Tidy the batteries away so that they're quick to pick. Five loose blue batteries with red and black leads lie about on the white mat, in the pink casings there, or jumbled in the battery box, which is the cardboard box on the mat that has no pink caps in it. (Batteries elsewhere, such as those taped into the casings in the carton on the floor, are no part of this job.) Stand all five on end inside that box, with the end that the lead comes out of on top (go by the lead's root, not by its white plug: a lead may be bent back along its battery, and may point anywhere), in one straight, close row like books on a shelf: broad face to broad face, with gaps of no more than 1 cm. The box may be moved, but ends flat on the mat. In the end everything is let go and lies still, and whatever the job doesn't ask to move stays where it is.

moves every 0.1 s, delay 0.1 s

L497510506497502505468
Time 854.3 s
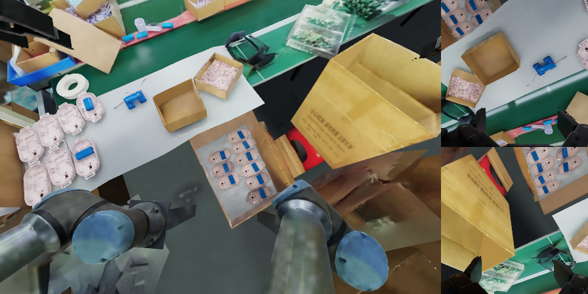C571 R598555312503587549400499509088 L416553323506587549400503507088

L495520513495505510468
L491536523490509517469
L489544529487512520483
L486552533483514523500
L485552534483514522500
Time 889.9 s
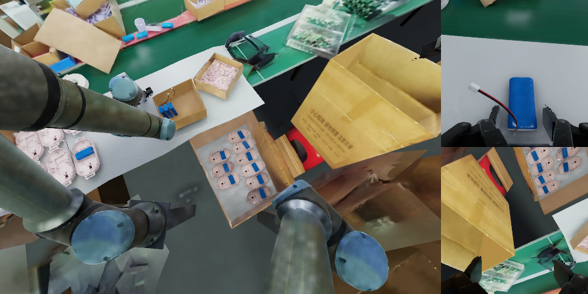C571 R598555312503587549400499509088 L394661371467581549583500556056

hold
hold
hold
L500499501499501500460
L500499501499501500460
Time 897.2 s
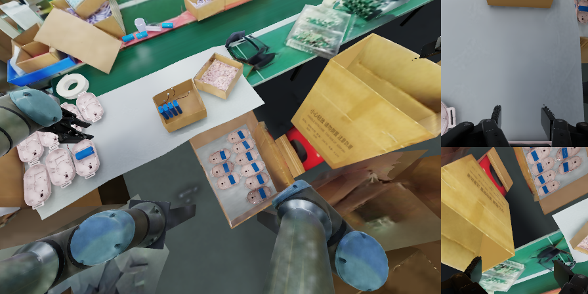C571 R598555312503587549400499509088 L367631311521597515549503413052

L454504477507500483500
L456509477507500483500
L457513478507500484500
L467521484506500488500
L475524488504500492500
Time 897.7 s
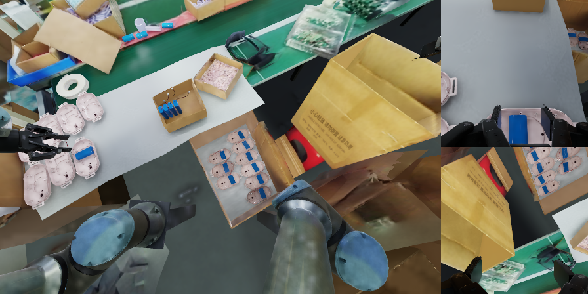C571 R598555312503587549400499509088 L347635300545586526549500413052

L488526494502500496500
L492523497501500497500
L498514500
L499507500
hold
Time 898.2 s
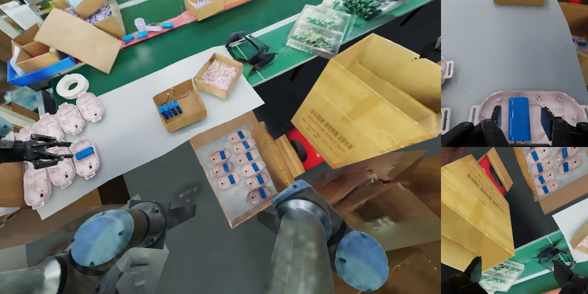C571 R598555312503587549400499509088 L342644298550582528549499413052

hold
L498513500
L496526499
L497535498
L499534498
L501525499
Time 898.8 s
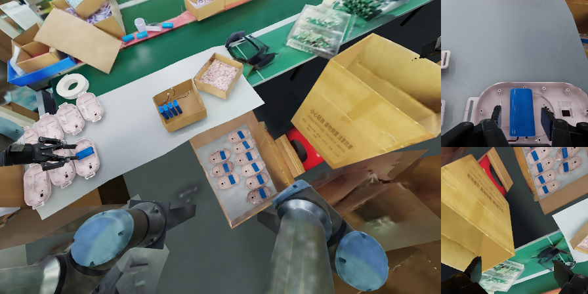C571 R598555312503587549400499509088 L341653298550582528549500413052

L501517499
L501507499
L500504499
hold
hold
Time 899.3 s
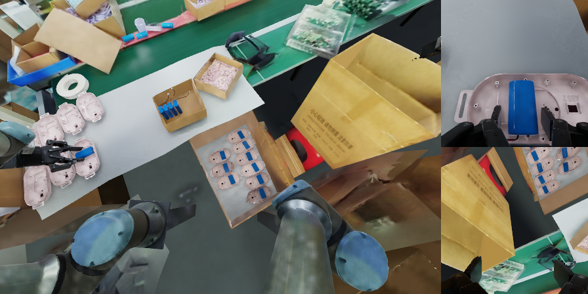C571 R598555312503587549400499509088 L341658297550582528549500413052

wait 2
L500500500500500500460
L500499500500500500460
L500499500500500500460
L500498500500500500462
L500485500500500501464
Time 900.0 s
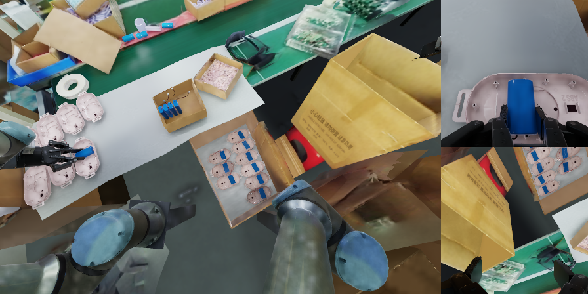C571 R598555312503587549400499509088 L341658297550582528549499413036

L500472500500500501464
L508458505499500503464
L516455509498500505490
L533456515496500511490
L543462519494500515490
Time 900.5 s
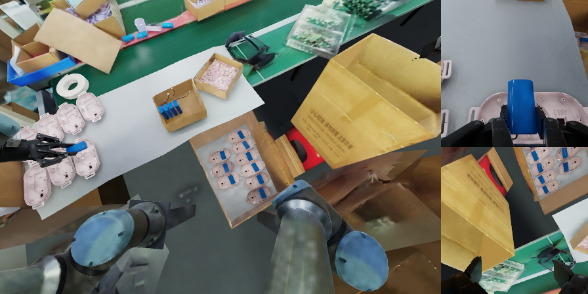C571 R598555312503587549400499509088 L345644299546585526549500413036

L551471523493500518490
L550477523492500517490
L548485521492500516490
L546489520493501516490
L544493519493501515490
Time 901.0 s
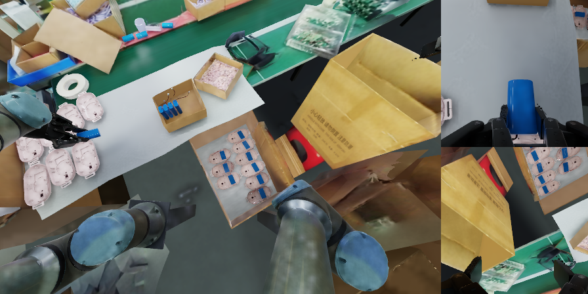C571 R598555312503587549400499509088 L367632309522596515549503413036

L543494519494501515490
L543496519493500515490
L544497518493500515490
L545498519492500515490
L546497521493501515490
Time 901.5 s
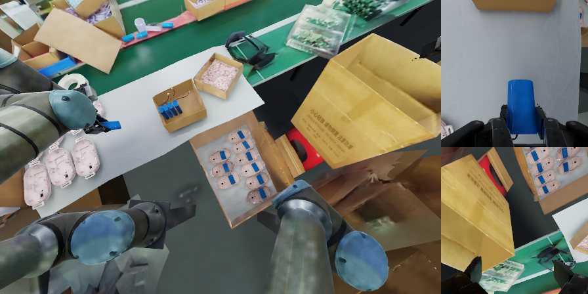C571 R598555312503587549400499509088 L386630318498600504547504412036

L551498524492501517490
L555498525491501519490
L560498527490500520490
L561498527490500521490
L562498527490500521490
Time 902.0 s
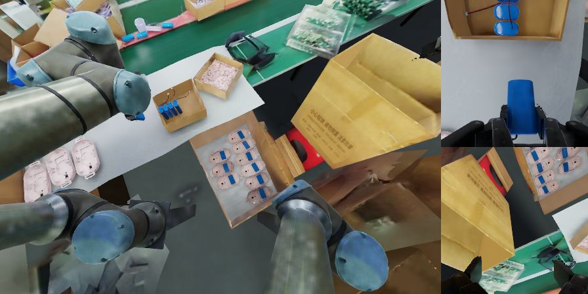C571 R598555312503587549400499509088 L411629329469595490545505411036

L562497527489501521490
L561496527489501520490
L559495526489501519490
L553495523491500518490
L547495521492500516490
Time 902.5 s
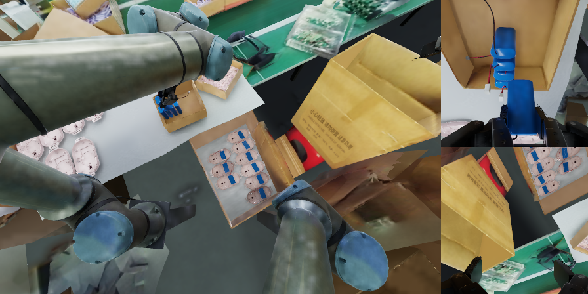C571 R598555312503587549400499509088 L439627342441577475543503410036

L537500516494500513490
L530504513495500510490
L519511508496500506490
L513515506498500504490
L505512501
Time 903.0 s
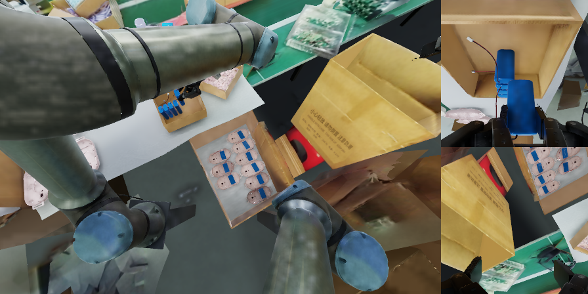C571 R598555312503587549400499509088 L453628348429563469542502409036

L503506500
hold
hold
L497511506
L494521513
L491533518
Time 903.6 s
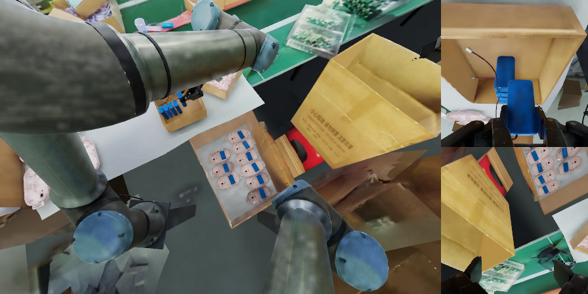C571 R598555312503587549400499509088 L453632350428562469542503409036

L492536518
L492535510
L493531503
L492519497
L492511497
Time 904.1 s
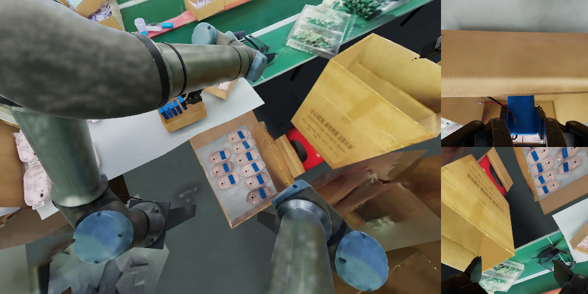C571 R598555312503587549400499509088 L450647355428563469542503409036

L494503498
L498500500
hold
hold
L500499501499500499535
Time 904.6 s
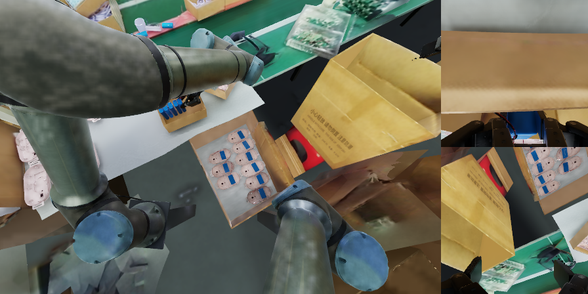C571 R598555312503587549400499509088 L448649354428562468542503409036

L500498501499500499535
L504489502500500500535
L509481503500500500529
L513467506500500500517
L513460506500500499505
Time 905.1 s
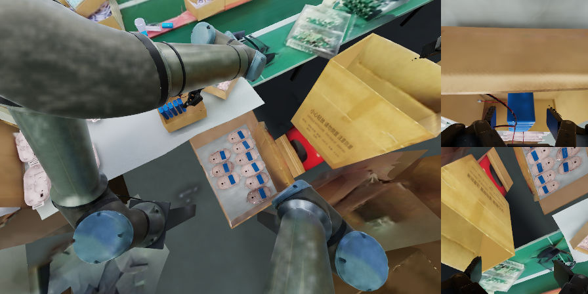C571 R598555312503587549400499509088 L450644355428562468542502409068

L511456505
L508459503
L505467501
L504474501
L502486500
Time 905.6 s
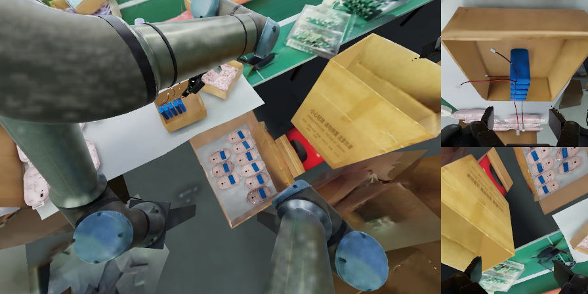C571 R598555312503587549400499509088 L454627356429563468542502409070

L502494500
hold
hold
hold
hold
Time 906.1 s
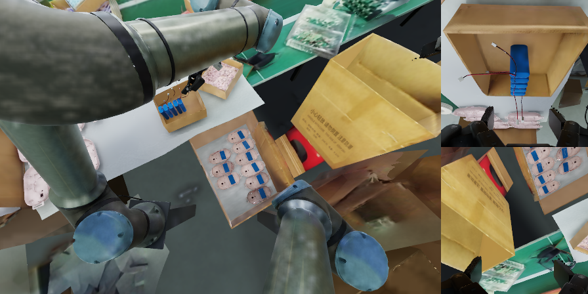C571 R598555312503587549400499509088 L454624357429563468542502409070

hold
hold
hold
hold
hold
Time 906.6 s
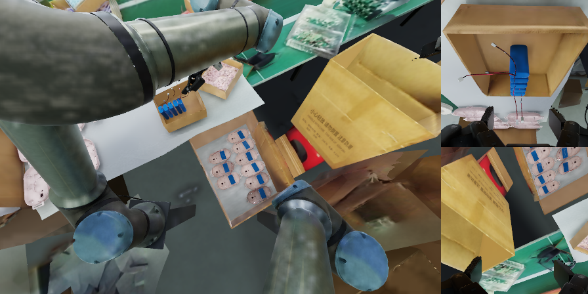C571 R598555312503587549400499509088 L454624356429563468542502409070

hold
hold
hold
hold
hold
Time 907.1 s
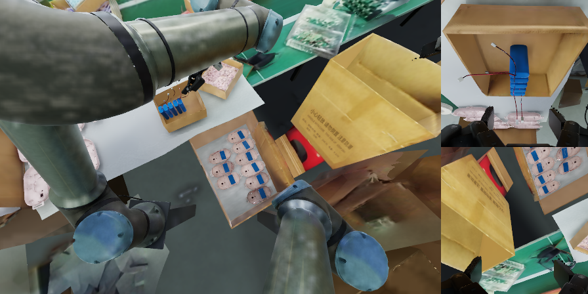C571 R598555312503587549400499509088 L454624356429563468542502409070

done
